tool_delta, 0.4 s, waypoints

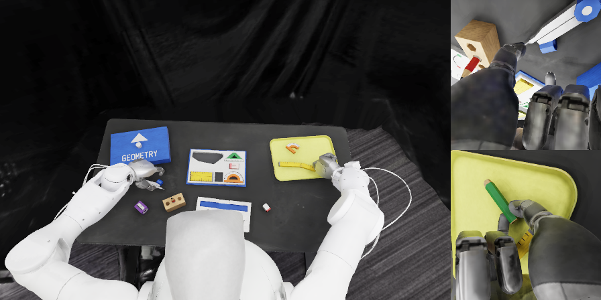R 457 1136 476, 37 67 64, 86 2 -51, 9, tips -40 -88 193, -40 -103 194, -22 -77 99, -3 -78 93, 16 -85 82. L -298 1093 374, 13 99 -5, 30 1 95, 50, tips -53 64 200, -53 123 199, -28 75 100, -8 77 94, 9 86 86. Camera 1154, 0 90 43, 100 0 0

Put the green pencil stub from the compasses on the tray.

R495500504500500500492t500501500m500500500 L500500500500500498502t500500500i500500500r500500500l500500500
